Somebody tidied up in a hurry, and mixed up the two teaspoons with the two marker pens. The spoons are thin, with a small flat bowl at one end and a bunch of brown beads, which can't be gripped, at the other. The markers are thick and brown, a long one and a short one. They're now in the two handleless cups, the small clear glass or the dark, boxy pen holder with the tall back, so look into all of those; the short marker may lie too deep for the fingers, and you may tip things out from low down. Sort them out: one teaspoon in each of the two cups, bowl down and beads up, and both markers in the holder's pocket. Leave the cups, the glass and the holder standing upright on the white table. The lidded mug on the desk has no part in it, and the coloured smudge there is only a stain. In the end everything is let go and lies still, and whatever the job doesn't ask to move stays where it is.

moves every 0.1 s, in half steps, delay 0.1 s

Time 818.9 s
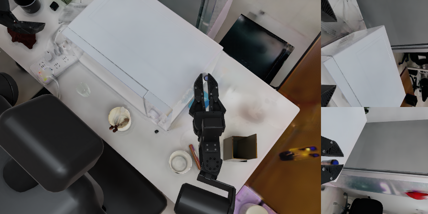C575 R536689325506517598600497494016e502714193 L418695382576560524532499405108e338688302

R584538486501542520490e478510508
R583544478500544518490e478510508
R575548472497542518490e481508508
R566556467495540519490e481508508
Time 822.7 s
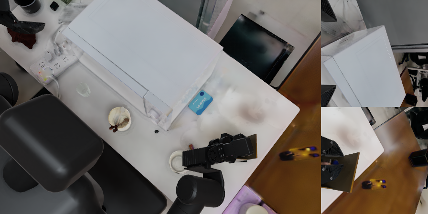C575 R573748286570566527523515404016e489719198 L418695382576560524532499405108e338688302

R499528498
R494532499
R496532498
R496532498
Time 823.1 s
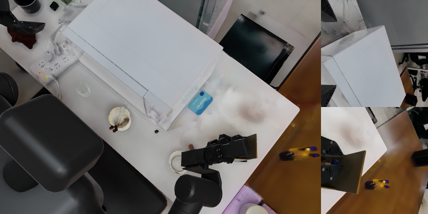C575 R573753286570566527523514404016e490718195 L418695382576560524532499405108e338688302

R496526498e508494488
R497514500500500500514e512494490
R500504497498500501507
hold
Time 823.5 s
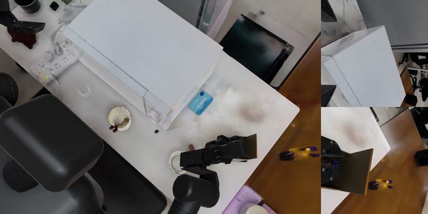C575 R572757286570566527523514404020e491717194 L418695382576560524532499405108e338688302

hold
hold
hold
R499488496
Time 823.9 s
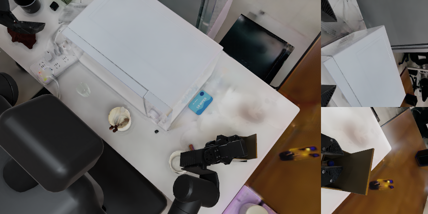C575 R572757285569567527523514404023e491717193 L418695382576560524532499405108e338688302

R495478494
R485444481502498499505
R475416469499496498505
R464414457499482496500
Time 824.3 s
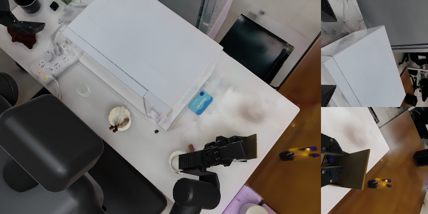C575 R570749283569567527524514404024e491715190 L418695382576560524532499405108e338688302

R457428450501468494500
R454446437498464494500
R454452437496464495500
R451456437496464495500
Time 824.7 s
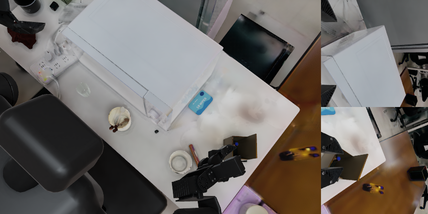C575 R561735274563565543545514412027e491704171 L418695382576560524532499405108e338688302

R454456437496464495500
R453458433495464497500
R453458433495464497500
R475476453495482497500
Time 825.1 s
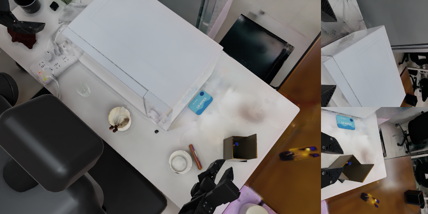C575 R550724264550563560569513429027e485686153 L418695382576560524532499405108e338688302

R498496476
R499502496
hold
hold
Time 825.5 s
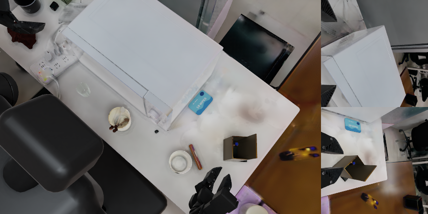C575 R548723260548564560572511431027e479679149 L418695382576560524532499405108e338688302

R504502502502498499500e500500500
R515506511506498501500e507502502
R526510522511496501500e519508505
R539514535514492499500e529510507
R546520540516488497500e537512511
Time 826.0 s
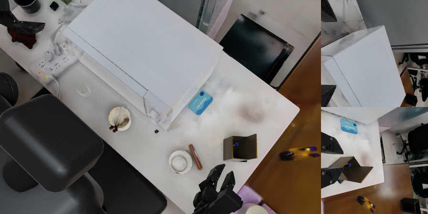C575 R552724263547560565574514434027e482680149 L418695382576560524532499405108e338688302

R546526547517484496500e544514513
R542536548518478493500e548512515
R531546547512472490500e552510517
R516558541505466488500e554510518
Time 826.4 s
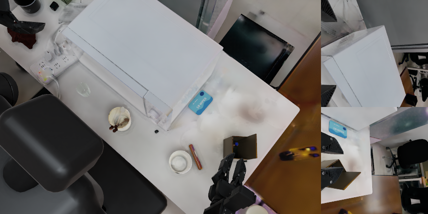C575 R561729273539549578583517448027e490682152 L418695382576560524532499405108e338688302

R498564538501458486500e555506520
R479576525499452486500e555502520
R462586508493446485500e552498519
R449596488484444487500e548496518
